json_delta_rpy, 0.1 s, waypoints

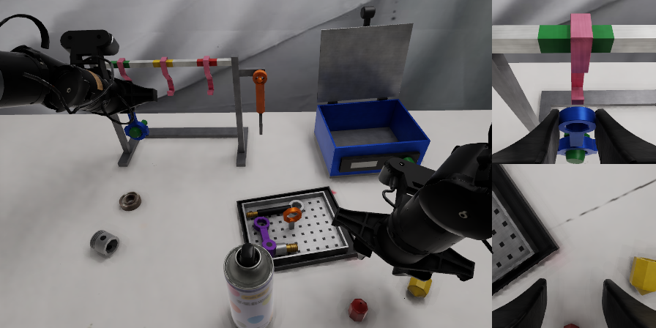R 268 -181 59, 27 2 -96, -43 -89 -14, 42. L 545 235 164, 79 -3 -61, -4 -100 0, 28. Camera 16 -12 480, 73 4 -68, 1 -100 -5

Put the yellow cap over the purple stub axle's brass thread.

{"right": {"position": {"x": -15.3, "y": -31.6, "z": -4.7}, "rotation": {"roll": -4.5, "pitch": 1.8, "yaw": -4.7}, "grip": 0.43}, "left": {"position": {"x": -0.2, "y": 0.1, "z": 0.8}, "rotation": {"roll": -0.1, "pitch": -0.2, "yaw": 0.3}, "grip": 0.17}}
